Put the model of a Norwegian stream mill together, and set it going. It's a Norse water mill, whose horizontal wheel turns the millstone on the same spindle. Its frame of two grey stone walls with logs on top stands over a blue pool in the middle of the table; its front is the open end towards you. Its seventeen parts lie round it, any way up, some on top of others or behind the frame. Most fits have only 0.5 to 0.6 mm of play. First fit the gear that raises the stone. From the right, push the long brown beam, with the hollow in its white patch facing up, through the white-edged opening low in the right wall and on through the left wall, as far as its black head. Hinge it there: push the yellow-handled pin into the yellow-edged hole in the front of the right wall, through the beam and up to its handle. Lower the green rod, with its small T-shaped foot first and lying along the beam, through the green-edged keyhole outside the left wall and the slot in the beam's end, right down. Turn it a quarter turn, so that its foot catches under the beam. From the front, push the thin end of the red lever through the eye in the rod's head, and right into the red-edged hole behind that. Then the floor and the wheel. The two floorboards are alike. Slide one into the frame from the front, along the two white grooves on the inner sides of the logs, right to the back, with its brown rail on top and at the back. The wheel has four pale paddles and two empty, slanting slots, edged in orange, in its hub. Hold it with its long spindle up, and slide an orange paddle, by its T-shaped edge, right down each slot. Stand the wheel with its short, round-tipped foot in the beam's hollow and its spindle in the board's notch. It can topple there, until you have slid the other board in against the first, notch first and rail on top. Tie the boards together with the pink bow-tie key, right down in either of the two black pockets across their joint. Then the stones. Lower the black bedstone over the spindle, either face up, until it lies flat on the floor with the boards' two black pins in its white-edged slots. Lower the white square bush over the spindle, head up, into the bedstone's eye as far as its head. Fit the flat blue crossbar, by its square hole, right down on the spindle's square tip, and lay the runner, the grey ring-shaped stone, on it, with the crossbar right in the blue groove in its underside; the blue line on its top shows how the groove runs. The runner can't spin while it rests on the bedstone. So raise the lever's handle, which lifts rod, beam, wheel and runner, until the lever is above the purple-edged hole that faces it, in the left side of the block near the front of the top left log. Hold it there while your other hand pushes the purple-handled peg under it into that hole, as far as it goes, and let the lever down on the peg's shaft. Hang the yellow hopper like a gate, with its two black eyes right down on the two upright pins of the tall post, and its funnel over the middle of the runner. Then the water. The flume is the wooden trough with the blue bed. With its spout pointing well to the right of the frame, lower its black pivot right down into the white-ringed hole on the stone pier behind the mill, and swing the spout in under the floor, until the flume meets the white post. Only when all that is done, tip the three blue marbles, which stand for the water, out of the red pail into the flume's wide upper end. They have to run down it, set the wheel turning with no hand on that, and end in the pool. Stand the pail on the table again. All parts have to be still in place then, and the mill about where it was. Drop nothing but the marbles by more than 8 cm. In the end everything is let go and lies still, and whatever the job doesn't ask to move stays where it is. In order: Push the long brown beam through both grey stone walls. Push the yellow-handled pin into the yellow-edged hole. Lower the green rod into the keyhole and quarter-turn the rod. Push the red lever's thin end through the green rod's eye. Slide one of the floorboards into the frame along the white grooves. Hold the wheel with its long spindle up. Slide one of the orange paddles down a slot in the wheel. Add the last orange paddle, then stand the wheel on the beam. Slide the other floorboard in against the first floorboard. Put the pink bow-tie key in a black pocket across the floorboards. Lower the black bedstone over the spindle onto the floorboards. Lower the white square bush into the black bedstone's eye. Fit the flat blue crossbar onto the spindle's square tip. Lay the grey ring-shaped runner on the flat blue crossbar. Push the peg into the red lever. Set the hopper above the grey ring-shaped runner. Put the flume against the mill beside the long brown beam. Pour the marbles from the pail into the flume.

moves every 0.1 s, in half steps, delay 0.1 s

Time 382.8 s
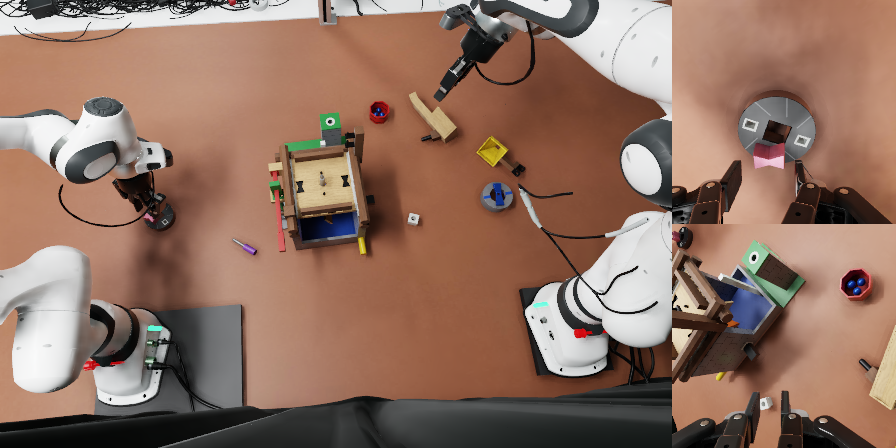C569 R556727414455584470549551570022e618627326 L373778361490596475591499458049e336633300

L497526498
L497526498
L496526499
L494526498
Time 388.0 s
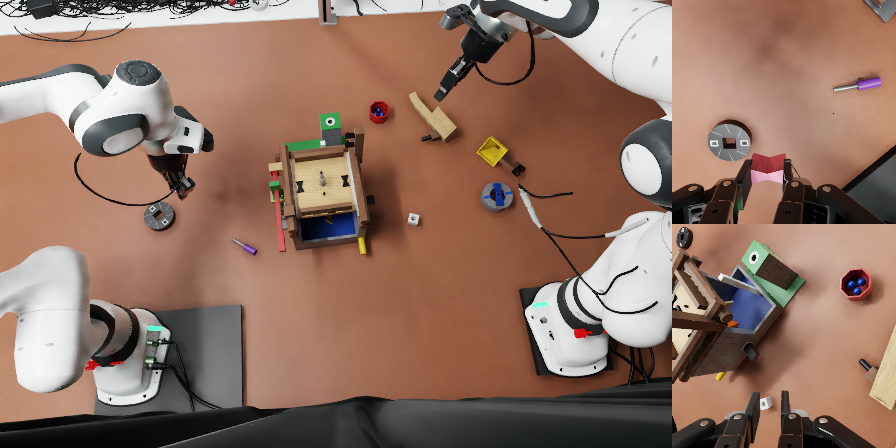C569 R556726414455584470549551570022e618627326 L405745362488598483571497429030e334633294

L556478510501516508490
L570472512501520508490
L554480511503516510490
L557482513503516510490e584470510
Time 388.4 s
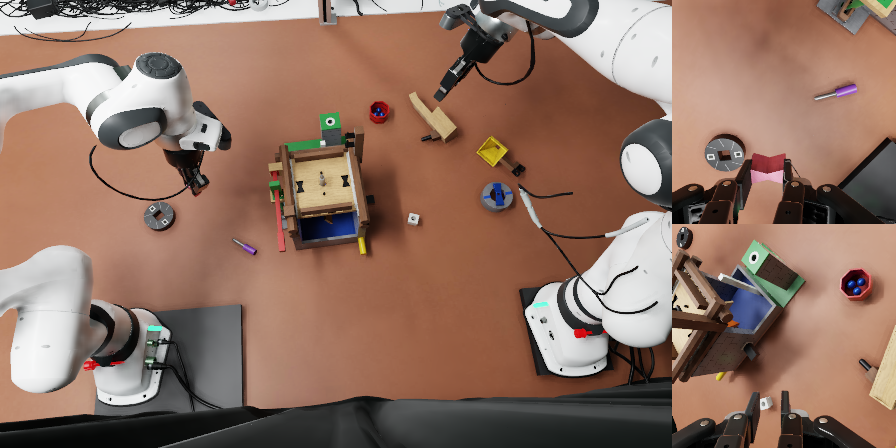C569 R556726414455584470549551570022e618627326 L415740362487598484564496423030e339631298

L561482514503518510490e593468507
L573478515503520510490
L556486515505516511490
L559488517504516512490
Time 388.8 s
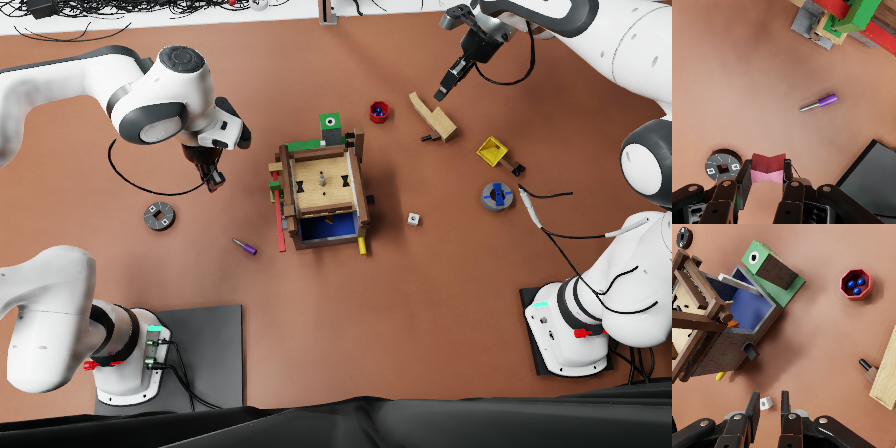C569 R556726414455584470549551570022e618627326 L426736363486598486556496417030e347628300

L564488516504518512490
L573486517502520511490
L556492518505514511490
L558494522505514511490
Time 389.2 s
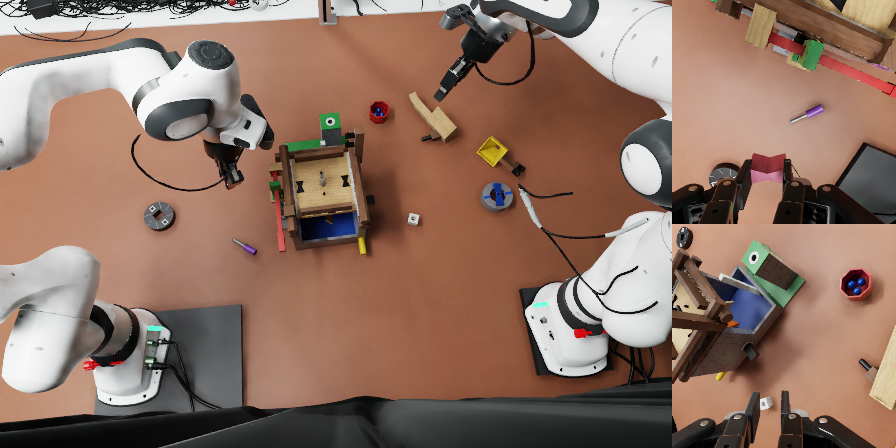C569 R556726414455584470549551570022e618627326 L437732363484598487548496412030e357626301

L563496522505516511490
L574492523503518510490
L555498522504514512490
L560502523505516513490
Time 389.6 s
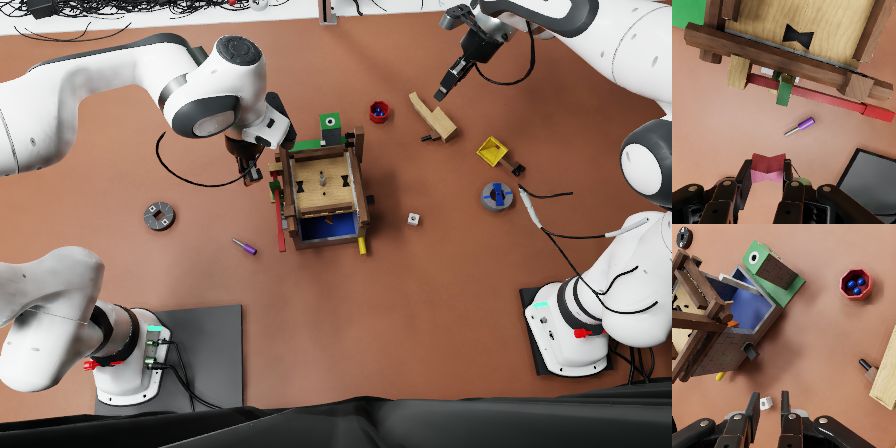C569 R556726414455584470549551570022e618627326 L448728363484598489540496408030e368625301

L566504525505518513490
L578504525505520513490
L558508526506514512490
L560518530507514515490
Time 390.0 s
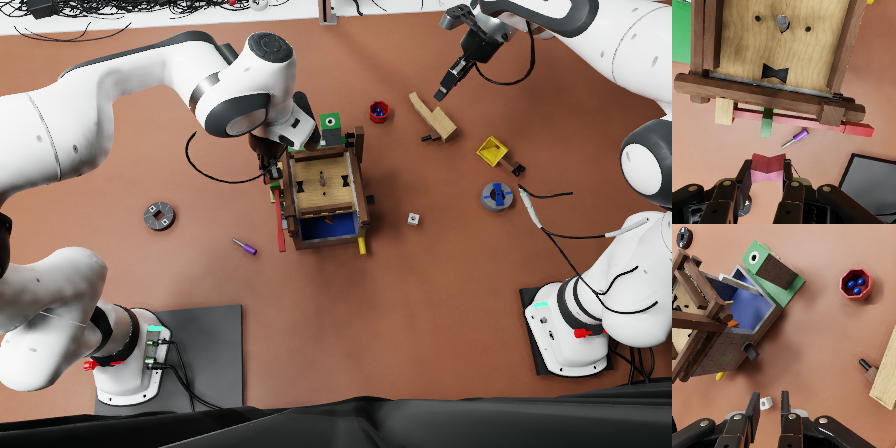C569 R556727414455584470549551570022e618627326 L460726363483598490531495405030e381624298

L564528531507516515490
L567534530505518513490
L554554531507518515490e621538480
L536568528507516515490e603536489
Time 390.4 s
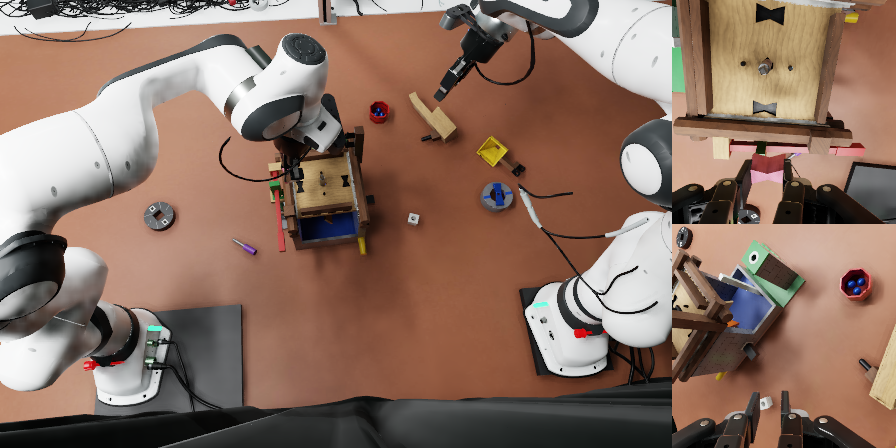C569 R556727414455584470549551570022e618627326 L471726364481598492522496402030e396627294

L519574528505512513490
L505574531505508511490
L500568532505504506490
L496562529505502503490
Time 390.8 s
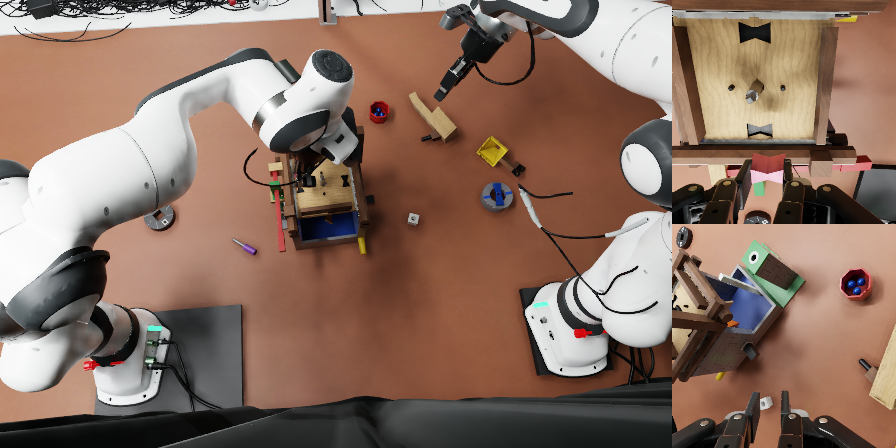C569 R556727414455584470549551570022e618627326 L476733364476597494515497401030e405630292

L495556528505500503490
L494554525
L493554524
L494556523
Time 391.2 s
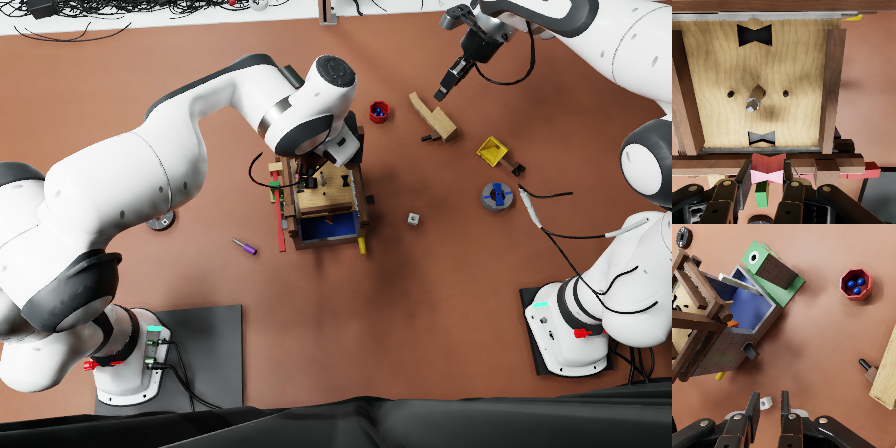C569 R556727414455584470549551570022e618627326 L476736365476597494513497401030e408631292

L492556521
L491556520
L488550521
L488546521
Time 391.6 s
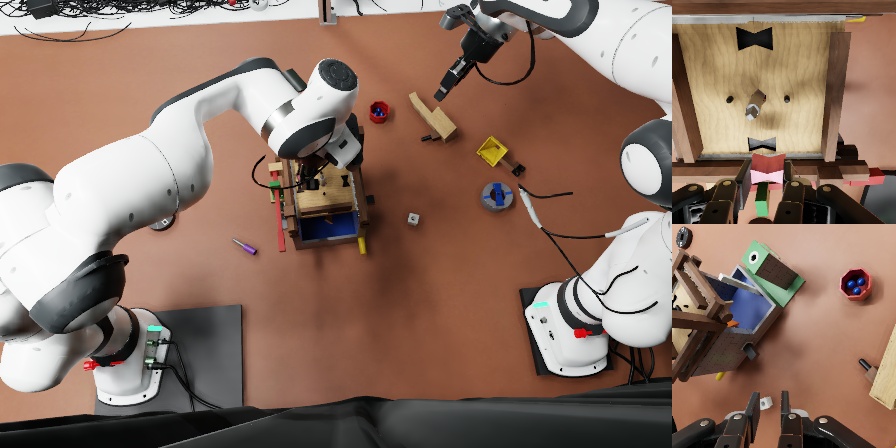C569 R556727414455584470549551570022e618627326 L477738365475597494513498401030e410632292

L486542520
L487542518
L487540518
L487540518
L488536516
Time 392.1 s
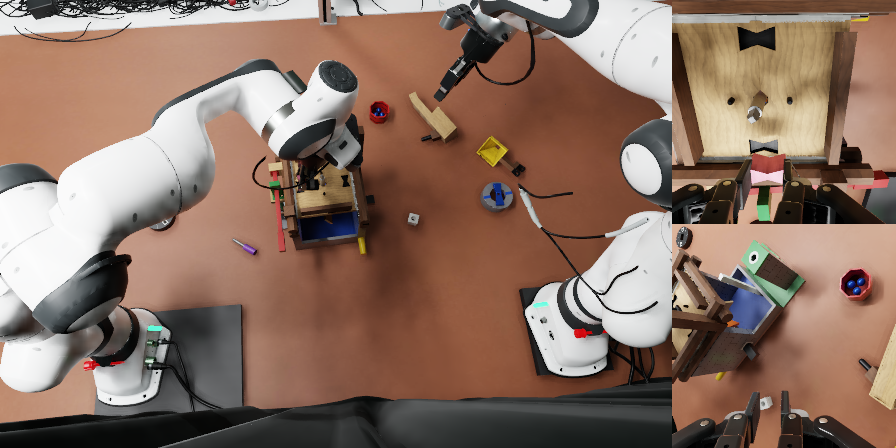C569 R556727414455584470549551570022e618627326 L476740366475597495514498401030e410632292

L493524510
L497512505
hold
L503496500
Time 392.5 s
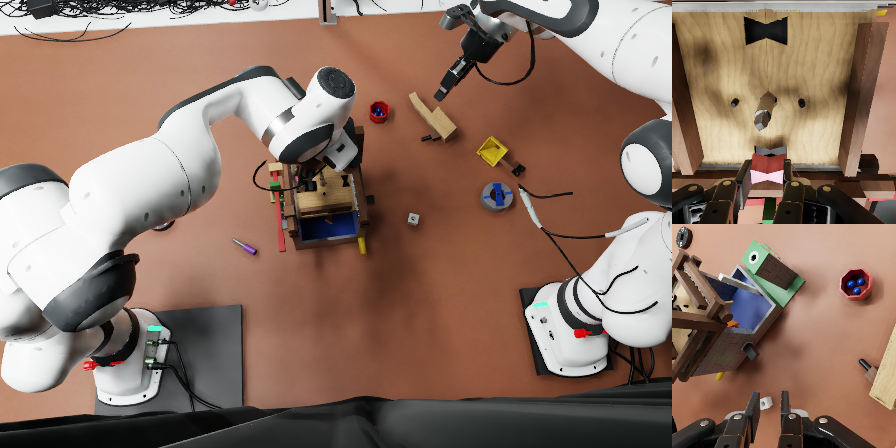C569 R556727414455584470549551570022e618627326 L475744368474597496514500401030e412633292

L502494501
L500494500
L500494500
L500494500
L500494500
L500494500
L500494500
L500496500
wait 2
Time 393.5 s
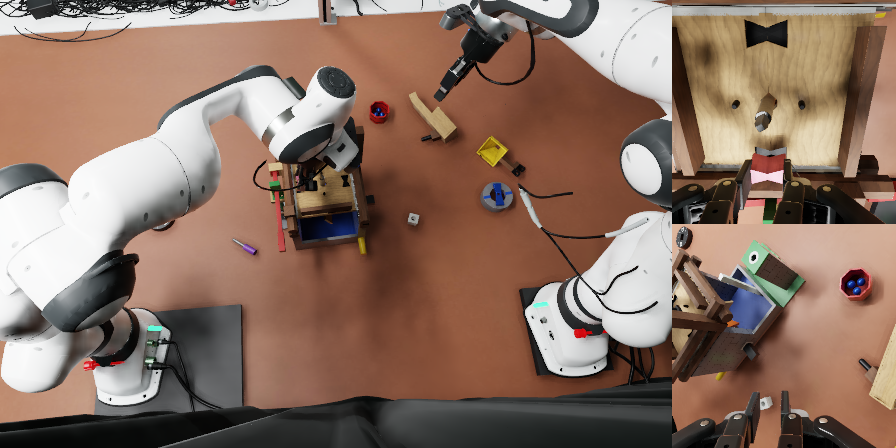C569 R556727414455584470549551570022e618627326 L475744368475597496514500401030e412633292

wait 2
L498502499
L498506499
L497510500
L497516500
L497516500
L497516500
L498514499
L498514499
L500514500
L502510501
L503508502
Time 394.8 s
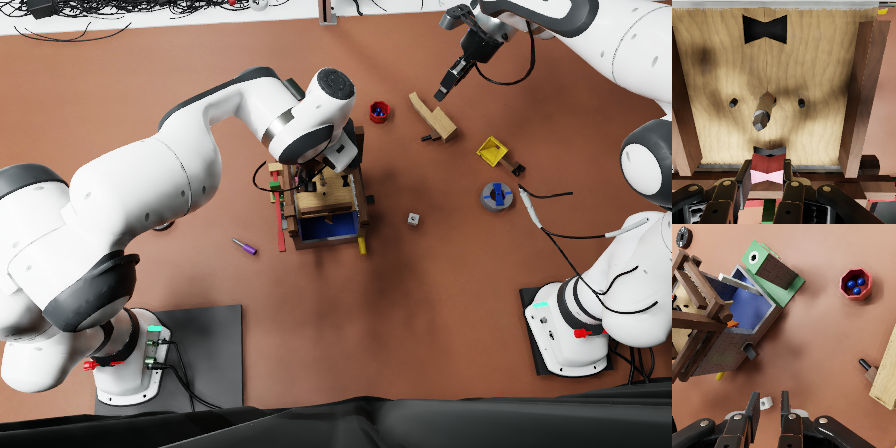C569 R556727414455584470549551570022e618627326 L475745368474596496514500401030e412633292

L504504501
hold
hold
hold
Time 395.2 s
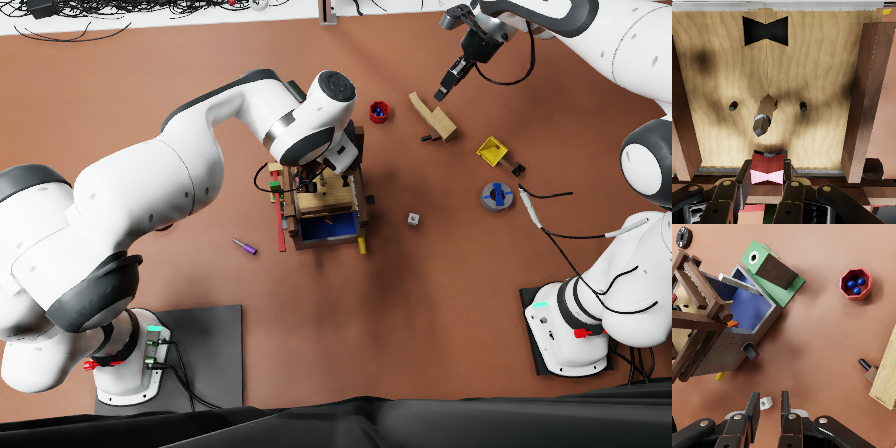C569 R556727414455584470549551570022e618627326 L475746368474596496514500401030e413634292

hold
L500500500
L500502500
L500506500
L500508500
L500510500
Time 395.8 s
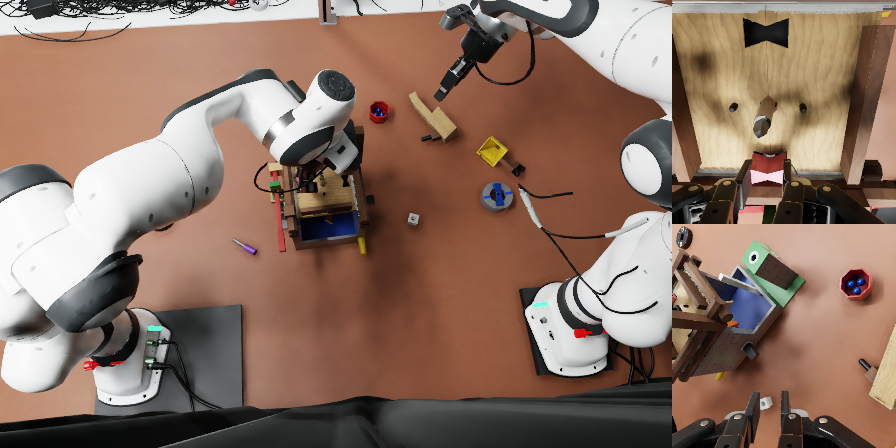C569 R556727414455584470549551570022e618627326 L475746368475597496515500401030e413634292

L498510499
L498512499
L500514500
L500512500
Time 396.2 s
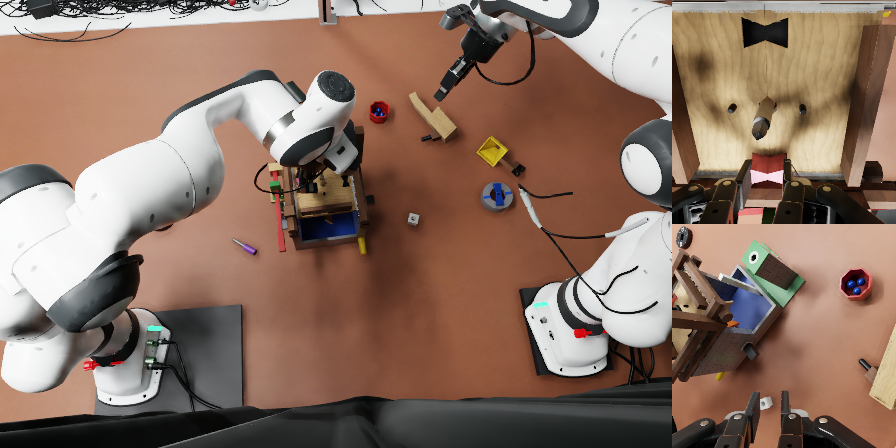C569 R556727414455584470549551570022e618627326 L475747368475597496515500401030e413634292

L500508500
L500506500
hold
hold
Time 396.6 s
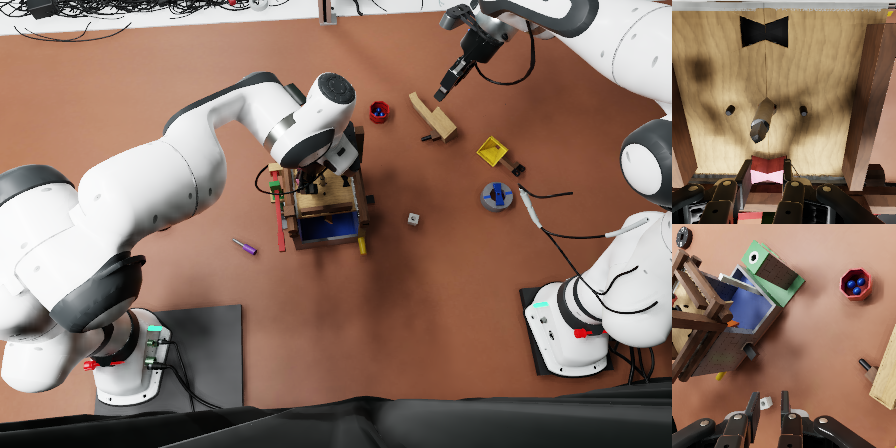C569 R556727414455584470549551570022e618627326 L475748368474597496515500401030e413634292

hold
L500500500
L500498500
L500498500500502500514
L500498500500500500509
L500498500500500500509
hold
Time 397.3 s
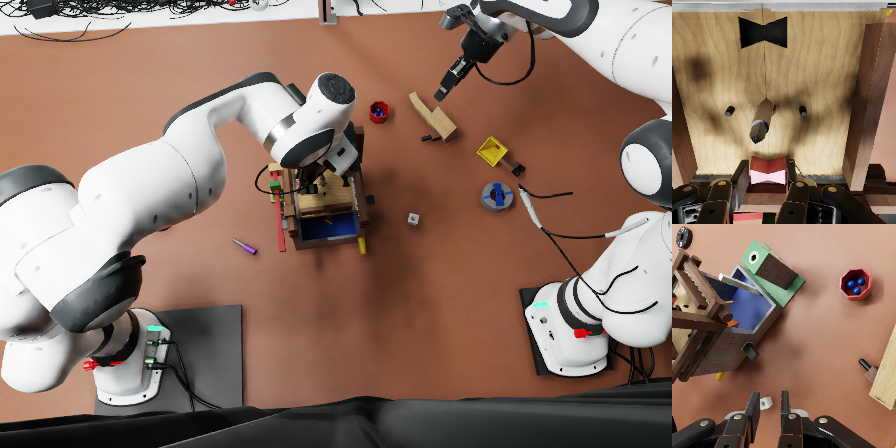C569 R556727414455584470549551570022e618627326 L475748368475597496514500401038e413634292

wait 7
L503480500
L507462500
L513438502
L514418500
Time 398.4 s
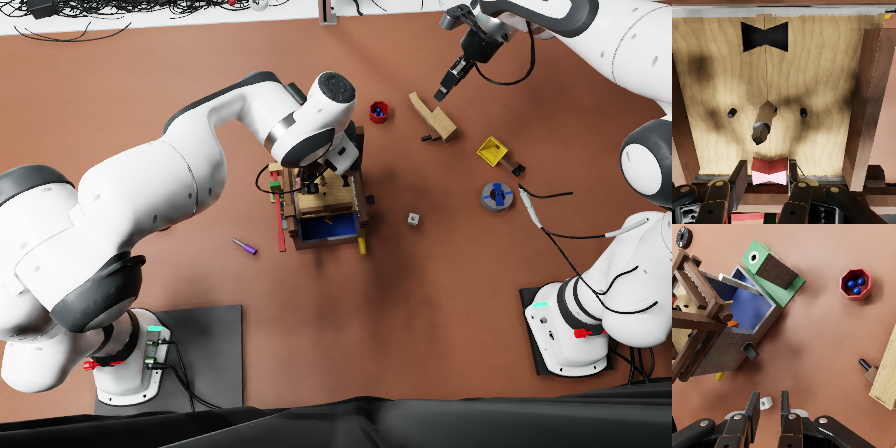C569 R556727414455584470549551570022e618627326 L476746368475597497514500401039e413634292

L498400499499498504540
L478390499499498509540
L442418498498496510540
L416448497499494512538
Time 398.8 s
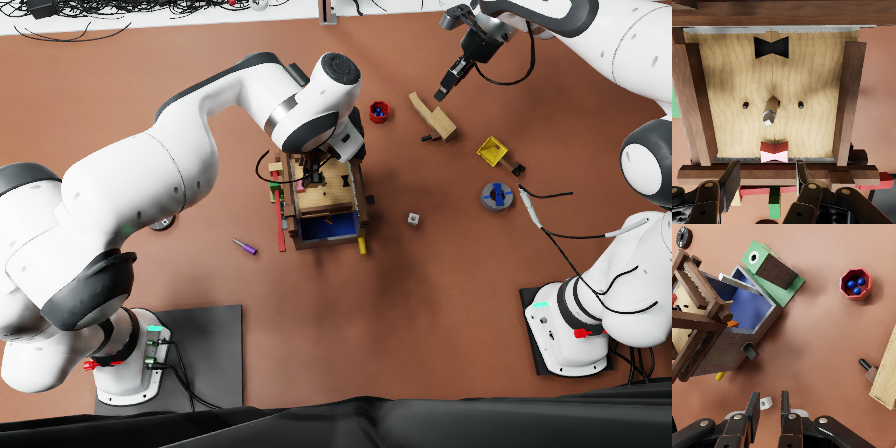C569 R556727414455584470549551570022e618627326 L477735369475597496513499401055e410633293

L397476493499494512529
L414492486499494509520
L412504479497494508511
L410512478498496506500
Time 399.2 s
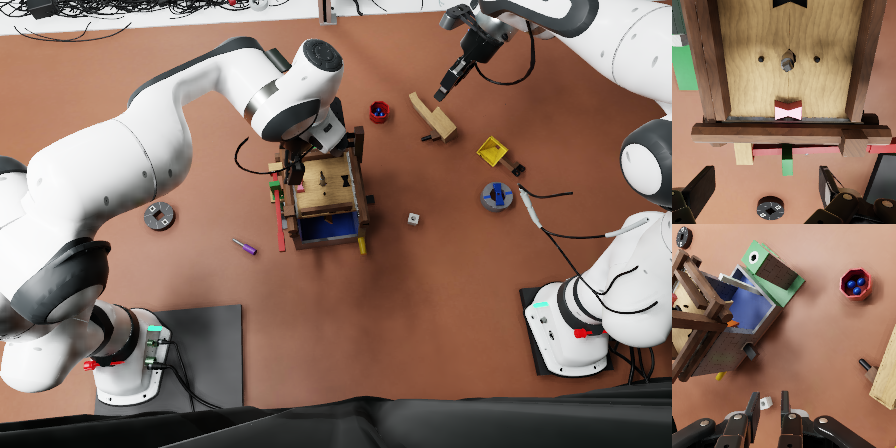C569 R556727414455584470549551570022e618627326 L466732371472596495515499401088e404629294

L402520482500496507500
L424516483
L426520484500496503500
L423524487
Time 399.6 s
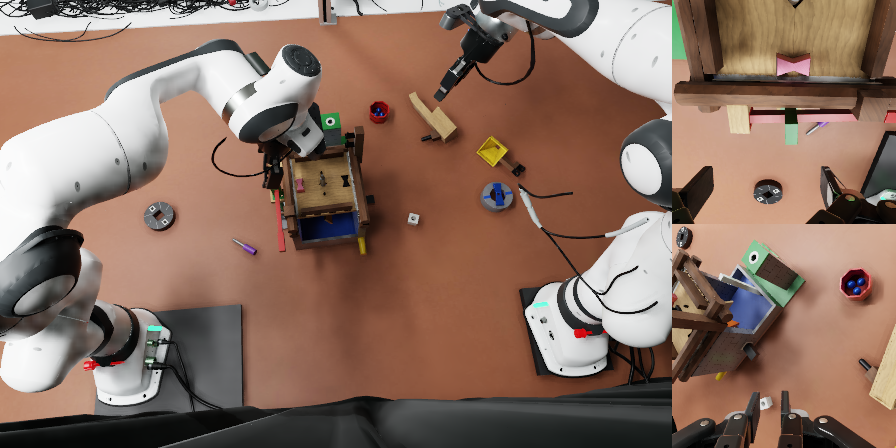C569 R556727414455584470549551570022e618627326 L454735370467594492517498401089e396627295

L414530490503496502500
L431524490
L431526490502496501500
L428528491
